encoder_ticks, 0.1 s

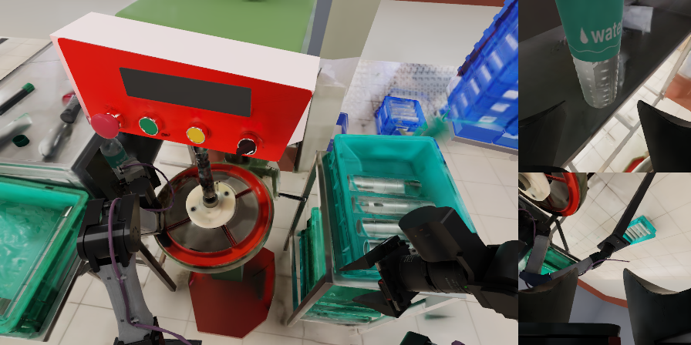R joints 44 60 84 -85 -7 105, 111 -124 294, 26 43 -87, -80 -41 -44, 56. L joints 14 124 55 67 -27 0, 502 507 83, 76 64 -3, 64 -76 -2, 87. Camera -48 70 805, 64 -1 -77, 2 -100 3
2550,2729,3006,1075,1964,3245,56,2202,3455,2668,2811,1744,2048,87

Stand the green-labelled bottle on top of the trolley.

2550,2729,3006,1075,1964,3245,56,2225,3495,2747,2777,1749,2047,82
